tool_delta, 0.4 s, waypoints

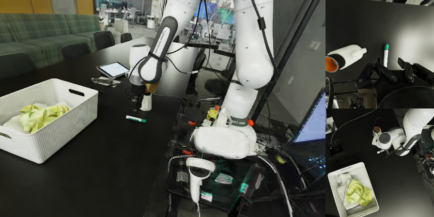R -69 497 754, 4 100 1, -17 1 -99, 67. Camera 575, 8 53 85, 99 -14 0

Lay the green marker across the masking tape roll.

R491498561499496504501
